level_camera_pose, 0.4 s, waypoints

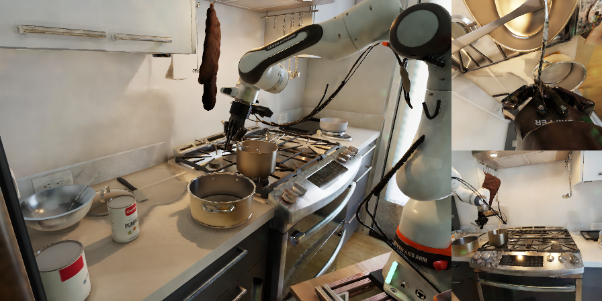R 12 297 911, -31 94 -17, 48 0 -88, 10. Camera 481, 0 33 95, 100 -1 0
R503574478469594483548500412010

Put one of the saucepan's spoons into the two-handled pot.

R507542469474594478567501426000
